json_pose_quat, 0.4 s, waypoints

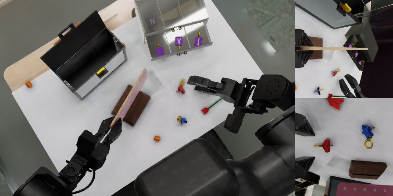R 277 -255 46, 62 42 -66, 55 37 75, 45. L 295 41 158, 36 -70 -62, -89 -46 1, 6. Camera 145 22 1338, 14 -9 -99, -54 -84 0
{"right": {"position": [0.277, -0.255, 0.046], "rotation": [0.192, 0.428, 0.804, 0.365], "gripper": 0.045}, "left": {"position": [0.295, 0.041, 0.158], "rotation": [0.229, 0.770, -0.467, 0.370], "gripper": 0.006}}

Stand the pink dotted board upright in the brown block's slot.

{"right": {"position": [0.277, -0.254, 0.046], "gripper": 0.046}, "left": {"position": [0.298, 0.040, 0.145], "rotation": [0.226, 0.771, -0.468, 0.369], "gripper": 0.000}}
